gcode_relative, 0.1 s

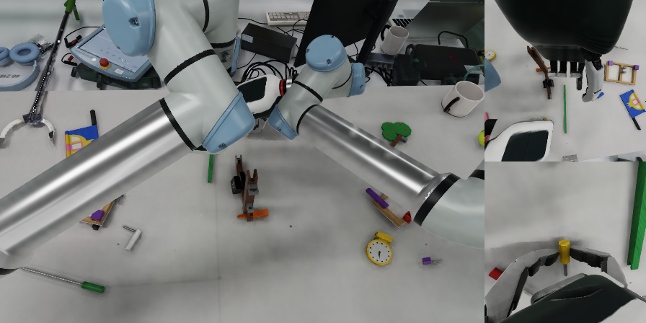R 784 -91 21, 9 -2 -100, 26 97 0, 14, tips 24 112 201, 29 140 202, 11 102 144, -14 105 142, -31 108 141. L 667 58 222, 73 16 -66, -66 -8 -75, 32, tips -29 98 211, -32 143 213, -15 98 148, 10 103 143, 26 109 141. Camera 189 -13 804, 52 -6 -85, -5 -100 4

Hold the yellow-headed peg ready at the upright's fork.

T1 G91 G1 X-0.1 Y-0.1 Z-2.8 A0.0 B0.0 C0.0 S0.0
T2 G91 G1 X0.0 Y0.0 Z0.0 A0.0 B0.0 C0.0 S36.1
